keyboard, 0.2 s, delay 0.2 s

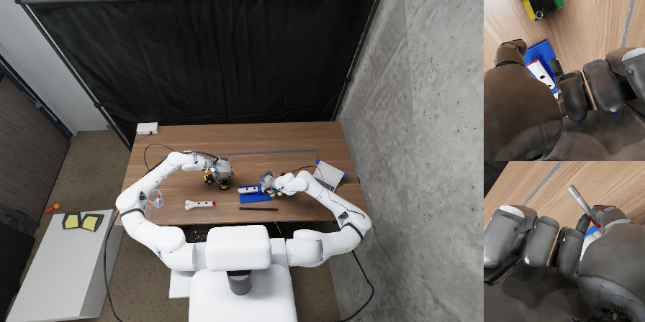R 167 1254 686, 39 52 76, 91 -32 -25, 5, tips -55 -157 227, -54 -168 228, -30 -144 134, -9 -147 131, 10 -154 122. L -110 1234 677, -11 99 10, 84 4 55, 37, tips -63 145 224, -63 194 226, -30 153 127, -9 155 123, 10 161 115. Camera 1392, -1 84 54, 100 1 0

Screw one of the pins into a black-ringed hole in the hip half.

R> a28 r8 s3 i5 q2 l1 x3 L> d1 r13 s3 k1 q5 x3
